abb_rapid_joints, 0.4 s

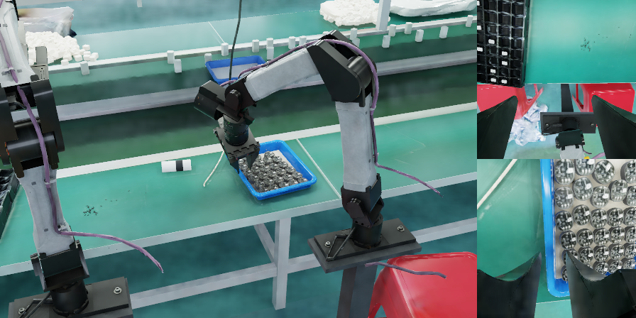R joints 42 101 67 -40 24 32, 293 -120 61, 46 -14 -88, 7 -98 19, 28. L joints 10 85 110 -87 4 10, 271 353 317, 47 1 -88, -1 -100 -2, 87. Camera -758 199 808, 80 -23 -55, -29 -96 -1
T_ROB_R: MoveAbsJ [41.7,101.4,67.2,-39.9,24.4,31.7], vmax, fine, tool0;
T_ROB_R: g_MoveTo 28.4;
T_ROB_L: MoveAbsJ [10.4,84.5,110.1,-87.4,4.4,10.4], vmax, fine, tool0;
T_ROB_L: g_MoveTo 87.0;

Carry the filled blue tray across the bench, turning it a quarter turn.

T_ROB_R: MoveAbsJ [42.6,104.3,67.9,-40.5,24.5,32.1], vmax, fine, tool0;
T_ROB_R: g_MoveTo 28.2;
